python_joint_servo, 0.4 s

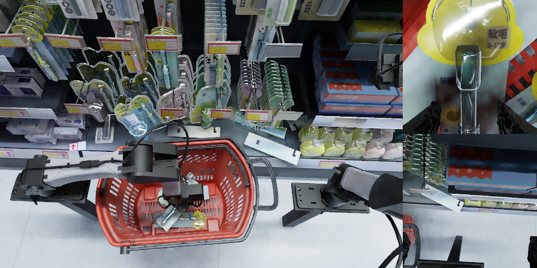R joints -22 62 93 -93 -10 -21, 188 -441 736, 48 0 -88, 2 -100 2, 94. L joints -84 172 82 5 -5 -45, 48 47 90, 8 -6 -100, -63 -78 0, 49. Camera -206 -25 1222, 45 0 -90, 3 -100 2
right.servo_j([-0.390, 1.087, 1.619, -1.623, -0.177, -0.374])
right.gripper.move(0.094)
left.servo_j([-1.461, 3.009, 1.427, 0.084, -0.085, -0.787])
left.gripper.move(0.049)

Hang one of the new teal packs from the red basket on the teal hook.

left.servo_j([-1.461, 3.009, 1.427, 0.082, -0.085, -0.787])
left.gripper.move(0.000)
